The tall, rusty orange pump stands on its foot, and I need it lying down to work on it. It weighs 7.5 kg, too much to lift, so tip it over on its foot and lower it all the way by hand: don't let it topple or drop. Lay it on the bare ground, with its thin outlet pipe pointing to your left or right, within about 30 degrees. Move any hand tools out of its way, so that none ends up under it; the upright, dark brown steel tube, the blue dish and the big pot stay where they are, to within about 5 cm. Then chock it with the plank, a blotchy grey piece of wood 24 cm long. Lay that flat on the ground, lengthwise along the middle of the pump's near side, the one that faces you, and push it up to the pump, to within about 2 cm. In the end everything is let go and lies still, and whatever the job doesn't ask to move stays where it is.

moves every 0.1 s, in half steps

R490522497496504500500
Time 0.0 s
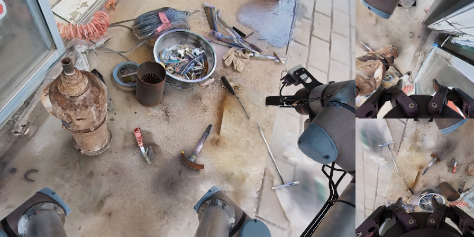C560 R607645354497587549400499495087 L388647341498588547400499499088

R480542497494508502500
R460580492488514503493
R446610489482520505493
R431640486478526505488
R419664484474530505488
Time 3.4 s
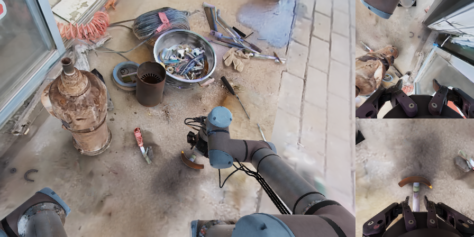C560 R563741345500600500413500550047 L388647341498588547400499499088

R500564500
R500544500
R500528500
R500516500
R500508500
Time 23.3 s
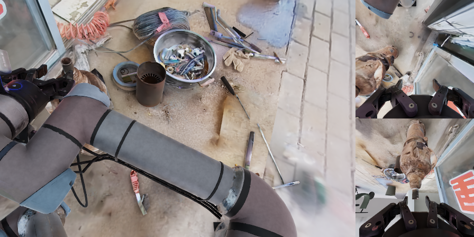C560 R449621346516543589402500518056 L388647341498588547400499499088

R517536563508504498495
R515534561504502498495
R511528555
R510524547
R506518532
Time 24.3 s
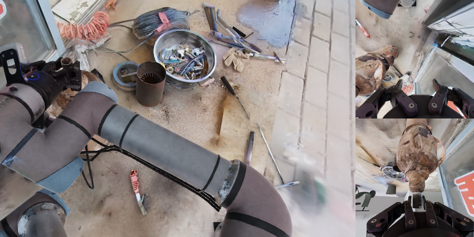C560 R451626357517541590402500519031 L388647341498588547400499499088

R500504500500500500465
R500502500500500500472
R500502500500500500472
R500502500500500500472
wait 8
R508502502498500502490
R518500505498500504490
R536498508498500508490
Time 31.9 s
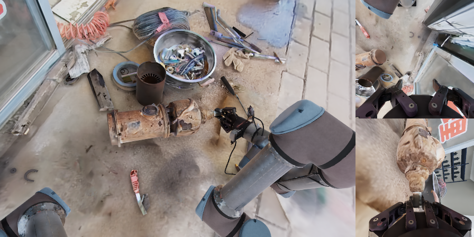C560 R586730391440541569488410543027 L388647341498588547400499499088

R504498506
R504498506504500502490
R504500504
R500500500500500500490
hold
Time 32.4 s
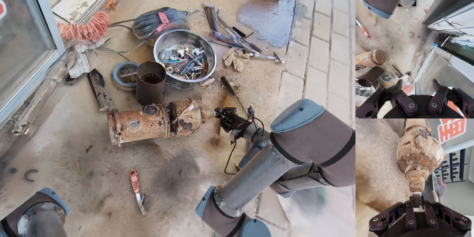C560 R586730392440540569489410542027 L388647341498588547400499499088

hold
hold
hold
hold
hold
hold
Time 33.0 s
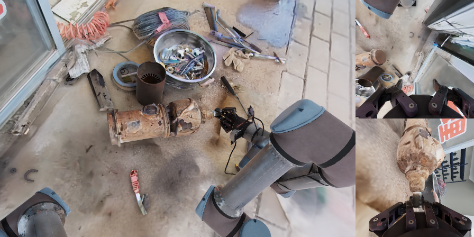C560 R586730391440540569489410542027 L388647341498588547400499499088

R500500500500500500533
R500500500500500500533
R500500500500500500533
R500500500500500500533
R500500500500500500523
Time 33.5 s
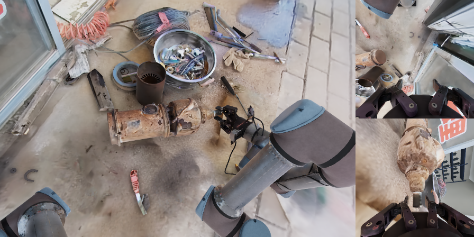C560 R586730391440540569489410542052 L388647341498588547400499499088

R500500500500500500507
hold
hold
hold
hold
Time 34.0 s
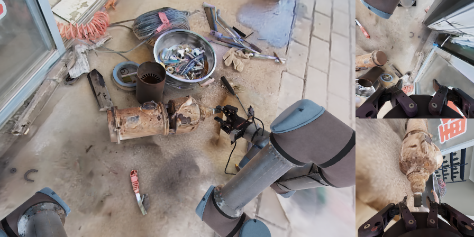C560 R586730391440540569489410542060 L388647341498588547400499499088

hold
hold
hold
R513484487
R526468471
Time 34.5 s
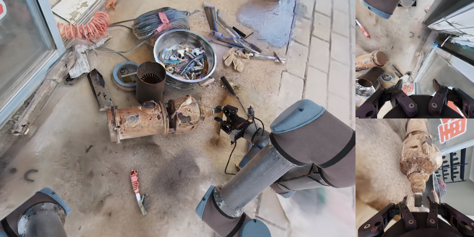C560 R586730391440540569489410542060 L388647341498588547400499499088

R539442452498502500500
R545422438496504500500
R519396437486516501509
R493376440476528503509
R459364448466540504517
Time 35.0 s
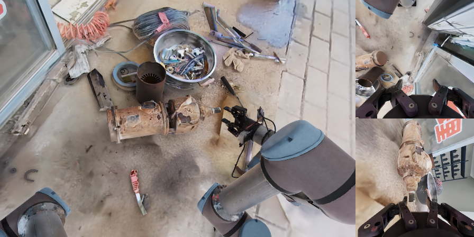C560 R590717383443544570491412548064 L388647341498588547400499499088

R436354457458550506517
R410358463454556508518
R394360468452560507517
R367376475450564507512
R345390480450566507510
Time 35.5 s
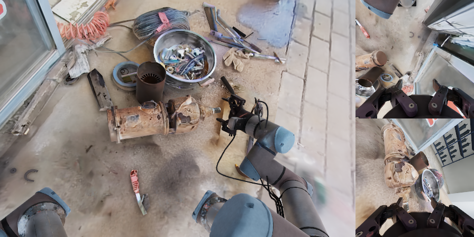C560 R579700378459559570507426567085 L388647341498588547400499499088

R320418487450566507500
R300442492452564505500
R288462495454562506500
R278478498454560506500
R274488500454560506500
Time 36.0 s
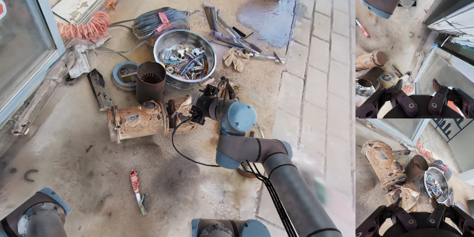C560 R547690377480578560536449578087 L388647341498588547400499499088

R270494500454558506500
R268498500454558504500
R268500500454558504500
R268506502454558504500
R269510504454556504500
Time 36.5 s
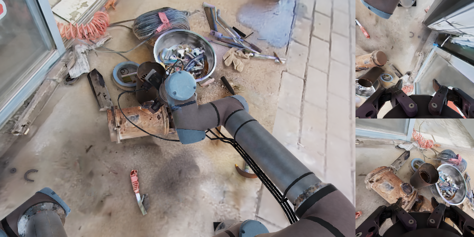C560 R513690378493590542561470574087 L388647341498588547400499499088

R273524516454556504500
R276536524454554504500
R285556543458552504500
R295574557460548504500
R314596574464544504500
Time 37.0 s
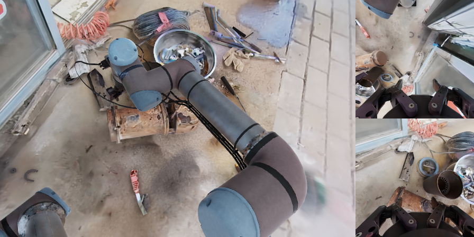C560 R481696383500598521580487559087 L388647341498588547400499499088

R329612589466540504500
R350628602472534503500
R368638613476528503500
R388638612480524503500
R404634609482520503500
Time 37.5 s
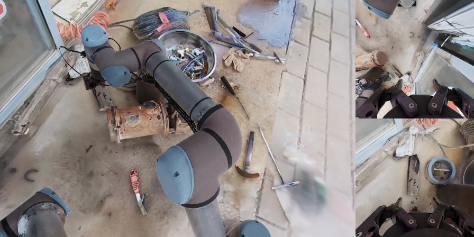C560 R458715399501600507589496546087 L388647341498588547400499499088

R421618596486516501500
R435604585488514501500
R451582566492510502500
R461564550494508502500
R476542533496506500500
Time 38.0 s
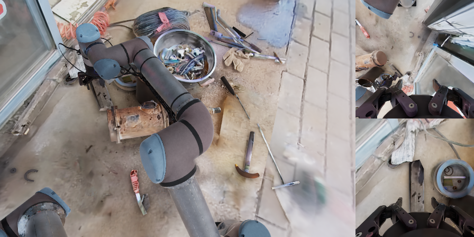C560 R449729411500600501592500540087 L388647341498588547400499499088

R485526521
R493514512
R496506506
hold
hold
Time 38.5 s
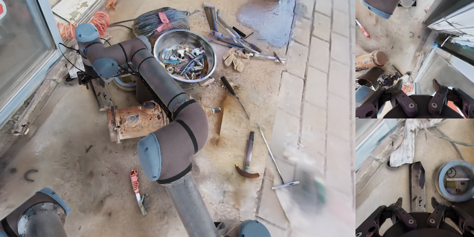C560 R447732412500600500592500539087 L388647341498588547400499499088

hold
hold
hold
R502524498
R504548498500498500500
R506574498
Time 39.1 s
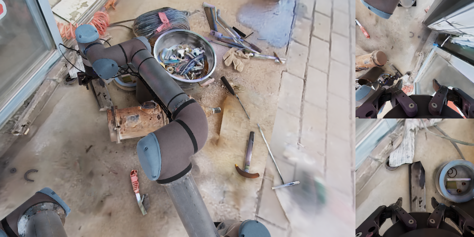C560 R447734413500600500592500538087 L388647341498588547400499499088

R506592498500496500500
R506588498
R506580498
R506564498
R504552500
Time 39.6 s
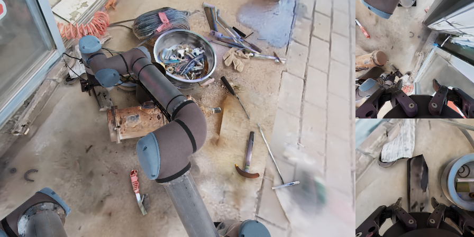C560 R448745412500600500592500540087 L388647341498588547400499499088

R504534500
R502522500
R502512500500498500460
R502508500500498500460
R502504500500498500460
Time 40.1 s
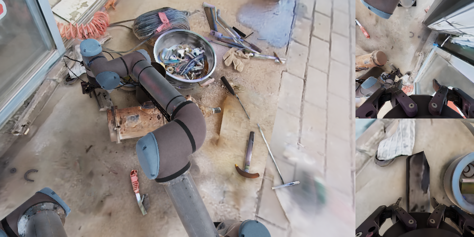C560 R448749412500600500592500540087 L388647341498588547400499499088

hold
R500502500500500502460
R500502500500500502460
R500502500498500500460
R500502500498500500460
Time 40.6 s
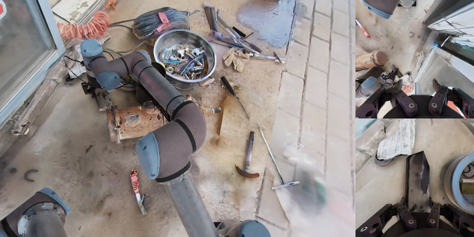C560 R448749412500600500591500540069 L388647341498588547400499499088

hold
hold
hold
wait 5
R496478498
R492454498
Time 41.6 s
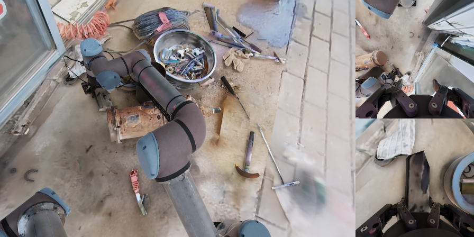C560 R448749412500600499591500541069 L388647341498588547400499499088

R488410493
R483372489
R484336465502498502490
R487314445502494502490
R499312412502490502490
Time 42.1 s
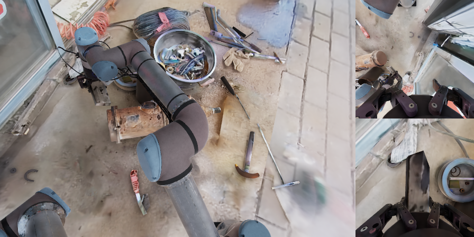C560 R447731409500600499591500541069 L388647341498588547400499499088

R508316384502486500490
R527330359500482500490
R540344344500480500490
R569364337500476500490
R589384334500472500490
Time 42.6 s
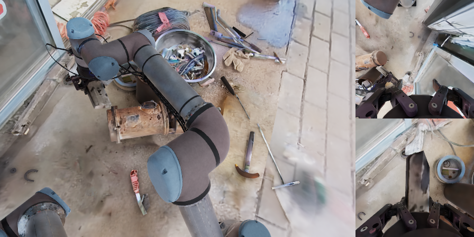C560 R451707389501600499587500549069 L388647341498588547400499499088

R619412338502468502490
R640436345502466502490
R658460352502464502490
R671478361500462500490
R679490365500462500490
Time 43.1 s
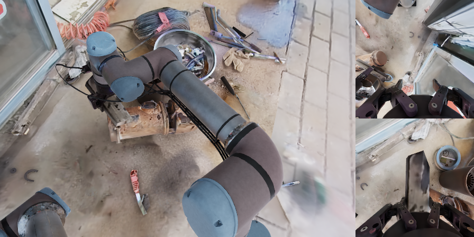C560 R472698367500600499577500564069 L388647341498588547400499499088

R683496367500462500490
R685498369500462500490
R685500369500462500490
R685500371502462502490
R685502371502462502490
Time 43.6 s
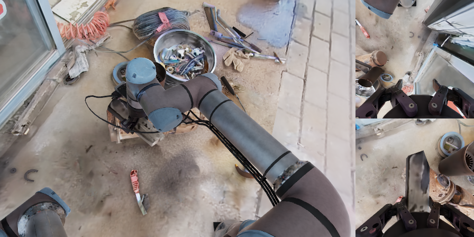C560 R497698349501600499564500577069 L388647341498588547400499499088

R685510373502462502490
R685518375500462500490
R672556395500466500490
R659590414500468500490
R627632449500476500490
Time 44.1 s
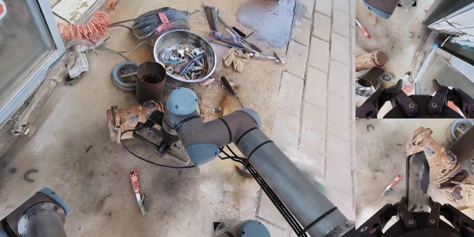C560 R527704331500600499547500588069 L388647341498588547400499499088

R601664477500480500490
R574676500500486500490
R555678515502490500490
R537664526500494500490
R522648533
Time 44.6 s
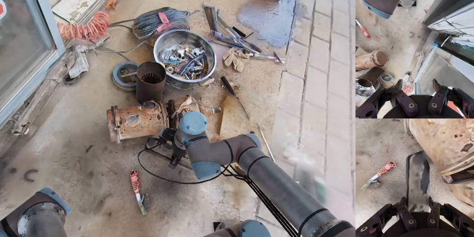C560 R538729331501600499540500592069 L388647341498588547400499499088

R510626539
R500610542
R496588536
R494570530
R497546520
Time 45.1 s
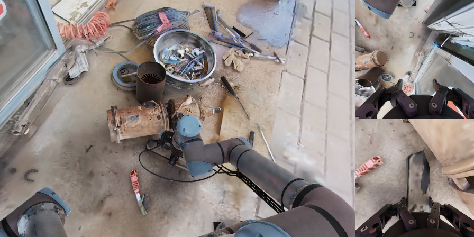C560 R538745336501600499540501592069 L388647341498588547400499499088

R497528512
R498514506
R500506502
hold
hold
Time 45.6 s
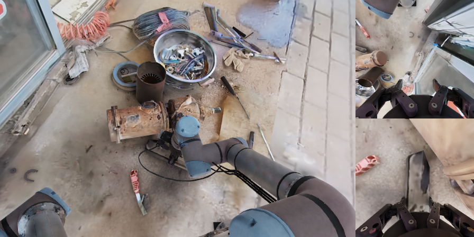C560 R538747337501600499540500592069 L388647341498588547400499499088

hold
R500502500
hold
R500504502
R500506500
R500506500
R500506500
R498506500
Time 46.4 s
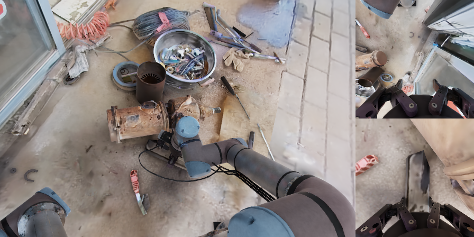C560 R538748337501600499540500592069 L388647341498588547400499499088

R498506500
R498508500
R500508500
R500508500
R500508500
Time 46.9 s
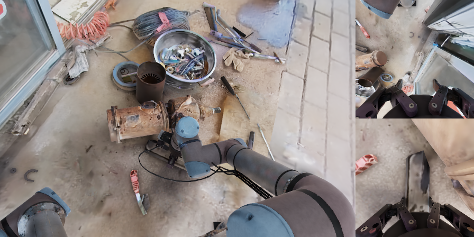C560 R538749338500600499540500592070 L388647341498588547400499499088

R500508500
R500500500
hold
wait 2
R500500500500500500518
R500500500500500500518
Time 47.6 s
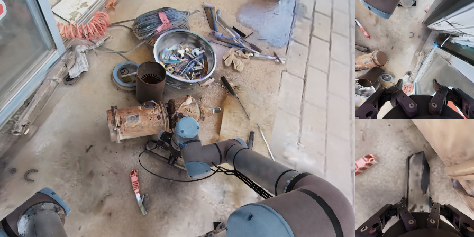C560 R538749338500600499540500592070 L388647341498588547400499499088

R500500500500500500518
R500500500500500500518
R500498500500500500514
hold
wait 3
R500474502
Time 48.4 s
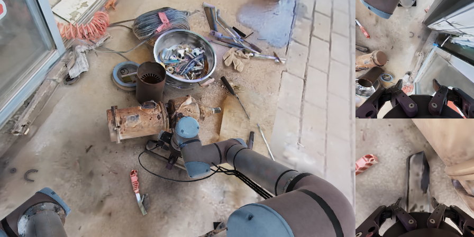C560 R538749337500600499540500592087 L388647341498588547400499499088

R500448500
R505430490502516502490
R509420480504534502490
R516436463508562504471
R523454447510586505472
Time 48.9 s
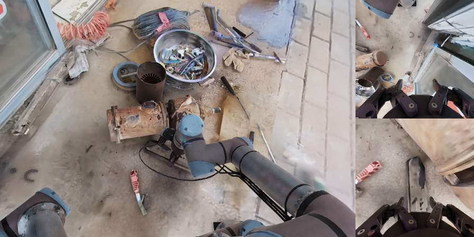C560 R539740336500600501551499586077 L388647341498588547400499499088

R529474435510604507462
R532486430512614507463
R534492428512620509460
R534494426514622509463
R534496426514622509461
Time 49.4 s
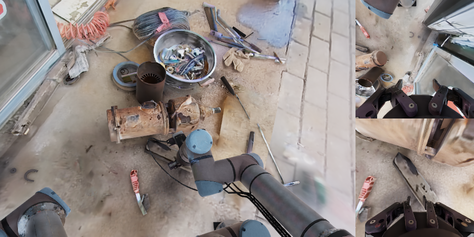C560 R543737326499600508590498544032 L388647341498588547400499499088

R534496426514620509465
R529516439510598507475
R522536453508576504478
R515558473504550502493
R511574487502530502495
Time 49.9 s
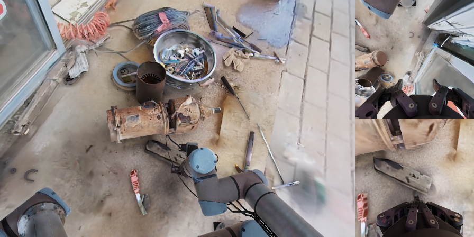C560 R547738318500599513600500499000 L388647341498588547400499499088

R512566505502514500500
R513550517500502500500
R517532529500496500500
R520518535500492500500
R520510539500490500500
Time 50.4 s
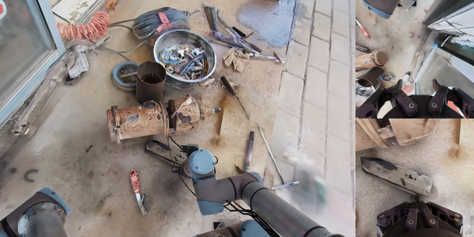C560 R549746320501599514600500495000 L388647341498588547400499499088

R522506541500490500500
R520502545500490500500
R520502545500488500500
R518502547500488500500
R518502547500488500500
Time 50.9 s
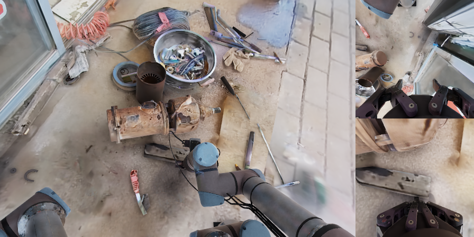C560 R552747326500599514600500500000 L388647341498588547400499499088

R516502547500486500500
R516502547500486500500
R513502549500486500500
R511502549500486500500
R509502549500486500500
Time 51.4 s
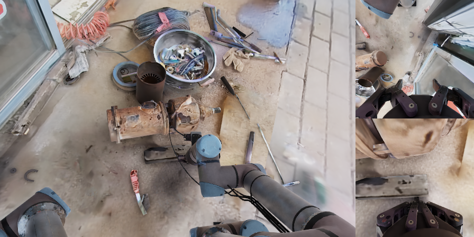C560 R554747334499599514600500508000 L388647341498588547400499499088

R507500548500486500500
R505500548500484500500
R505502550500484500500
R503502550500484500500
R503502550500486500500
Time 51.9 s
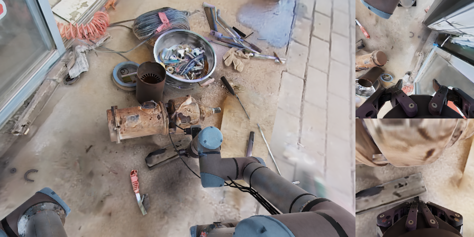C560 R555747341498599514599500516000 L388647341498588547400499499088

R501502550500486500500
R499502550500486500500
R497502548500486500500
R498502546500486500500
R498502534498490500500
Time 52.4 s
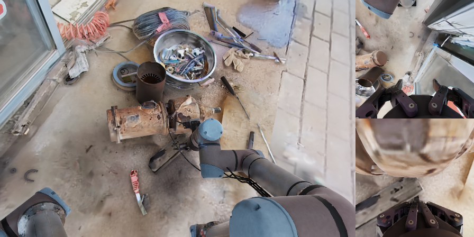C560 R555747348497599514597499522000 L388647341498588547400499499088

R499502522498494500500
R499502512
R500502506
hold
hold
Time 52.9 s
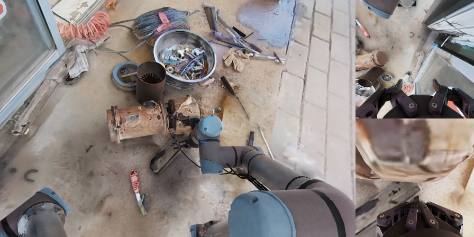C560 R555747351497599513597500525000 L388647341498588547400499499088

hold
hold
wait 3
R503498488500484500514
R507498476500468500505
R498498462498452500526
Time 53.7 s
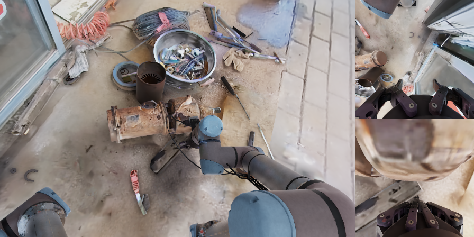C560 R555747350496599513595500530006 L388647341498588547400499499088

R489496451498442498525
R473498447496440498538
R461498446496440498540
R451500445496442498540
R447502445498442498540
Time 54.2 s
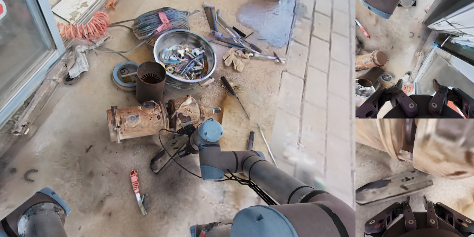C560 R552747343494599509582500557044 L388647341498588547400499499088

R452504453498450500540
R458506460498458500540
R469510472498470500528
R477514483498482500521
R484518491500490500507
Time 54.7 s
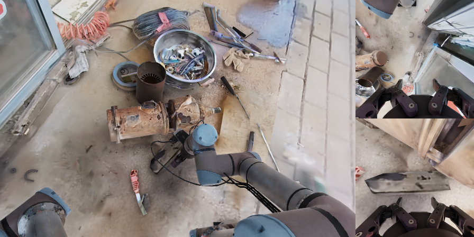C560 R546748337492599507569500572087 L388647341498588547400499499088

R488520497
R492516500
R496512500
R498508500
R498504500
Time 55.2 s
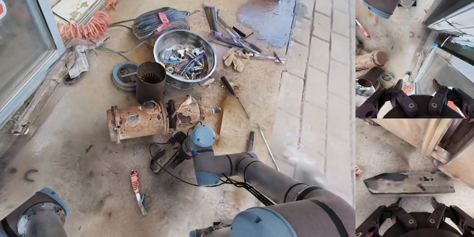C560 R545750337492599507568500573087 L388647341498588547400499499088

hold
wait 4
R498500500500504500500
R496500502
R496500502500508500500
R496500504500508500500
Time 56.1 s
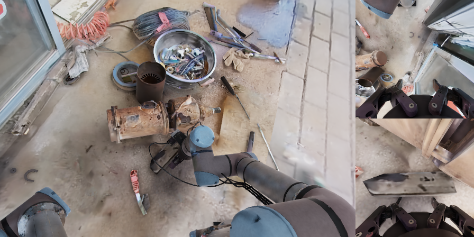C560 R544750337492599507569500572087 L388647341498588547400499499088

R496498506500508500500
R494498508500508500500
R494498508500508500500
R494500508500508500500
R494500506500508500500
